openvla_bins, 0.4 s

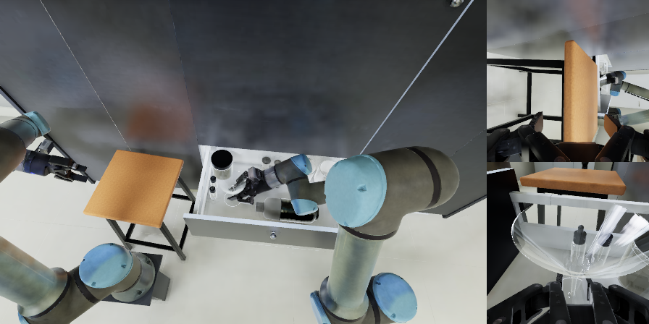R -44 126 991, -81 37 45, -9 -84 54, 31. L -560 47 904, 89 28 35, 44 -43 -79, 88. Camera 1160, 3 -54 -84

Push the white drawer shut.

132 126 126 128 128 128 120 128 128 128 128 128 128 255
